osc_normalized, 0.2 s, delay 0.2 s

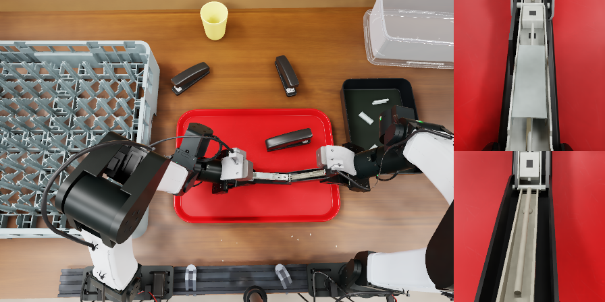R 230 -206 64, -3 58 -81, 100 -5 -7, 27. L 241 -31 16, -6 -89 -46, -100 6 1, 29. Camera 64 30 785, 31 0 -95, -2 -100 0

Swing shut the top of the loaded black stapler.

[0.007, 0.082, 0.065, 0.038, -0.002, 0.003, 0.47, 0.000, 0.000, 0.000, 0.000, 0.000, 0.000, 1.00]
